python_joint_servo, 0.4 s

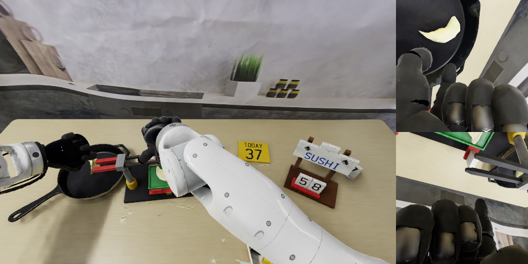R joints -55 -82 38 -87 -63 25 33, 515 115 180, -7 48 -87, -100 -1 7, 56, tips -58 -129 188, -40 -199 192, -26 -129 97, -21 -133 86, 2 -125 79. L joints 63 -39 -54 -71 94 -31 17, 550 342 87, 19 8 -98, 84 -53 12, 25, tips -34 132 200, -14 160 194, -20 121 110, -9 124 99, -1 121 84. Camera 163 -12 615, 70 1 -72, 0 -100 -1
right.servo_j([-0.963, -1.438, 0.666, -1.515, -1.103, 0.428, 0.582])
right.gripper.move(0.056)
right.move_thumb(-0.058, -0.129, 0.188)
right.move_index(-0.040, -0.199, 0.192)
right.move_middle(-0.026, -0.129, 0.097)
right.move_ring(-0.021, -0.133, 0.086)
right.move_little(0.002, -0.125, 0.079)
left.servo_j([1.096, -0.682, -0.943, -1.236, 1.640, -0.539, 0.288])
left.gripper.move(0.025)
left.move_thumb(-0.034, 0.132, 0.200)
left.move_index(-0.014, 0.160, 0.194)
left.move_middle(-0.020, 0.121, 0.110)
left.move_ring(-0.009, 0.124, 0.099)
left.move_little(-0.001, 0.121, 0.084)

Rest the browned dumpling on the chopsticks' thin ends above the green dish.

right.servo_j([-0.957, -1.333, 0.683, -1.630, -1.129, 0.458, 0.691])
right.gripper.move(0.055)
left.servo_j([0.986, -0.718, -0.848, -1.112, 1.816, -0.532, 0.439])
left.gripper.move(0.033)
left.move_thumb(-0.036, 0.130, 0.200)
left.move_index(-0.016, 0.163, 0.195)
